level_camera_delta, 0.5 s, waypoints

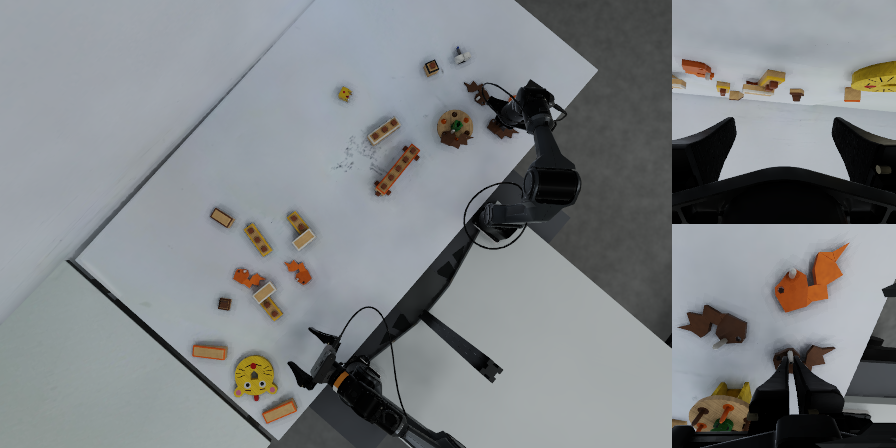R 461 1306 341, 0 100 -2, 81 -1 -58, 6. L -91 1249 -276, -74 46 49, -52 7 -85, 100. Camera 1340, 0 100 4, 100 0 0

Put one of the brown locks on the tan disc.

R487448504502463499494 L500500500500500500500
